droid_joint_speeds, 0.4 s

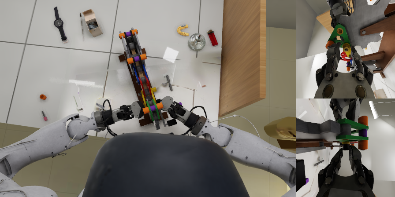R joints -31 -38 -17 -99 -129 37 2, 355 -21 161, 44 90 -2, 2 1 100, 18. L joints 66 -37 -23 -97 163 36 2, 328 58 160, 41 -91 0, 29 13 -95, 29. Camera 177 14 1030, 21 2 -98, 11 -99 0

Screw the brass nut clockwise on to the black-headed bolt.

[0.00, 0.00, 0.00, 0.00, 0.00, 0.00, 0.00, 1.00, 0.02, -0.01, 0.00, 0.01, 0.01, 0.02, -0.03, 0.75]
